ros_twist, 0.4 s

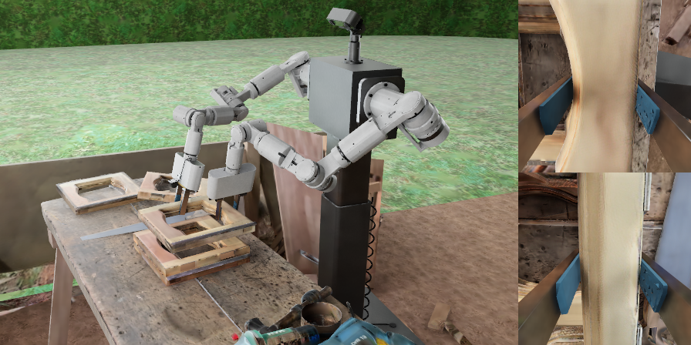R 585 -121 118, 26 5 -96, 19 -98 0, 45. L 444 -22 118, 5 -28 -96, -98 -19 0, 55. Camera 944 1679 913, -32 -88 -34, -94 34 0

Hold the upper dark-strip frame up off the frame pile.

right_twist: {linear: {x: 0.006, y: 0.005, z: 0.014}, angular: {x: 0.03, y: -0.02, z: 0.00}}
right_gripper: {position: 0.071}
left_twist: {linear: {x: 0.000, y: 0.000, z: 0.000}, angular: {x: 0.00, y: 0.00, z: 0.00}}
left_gripper: {position: 0.014}
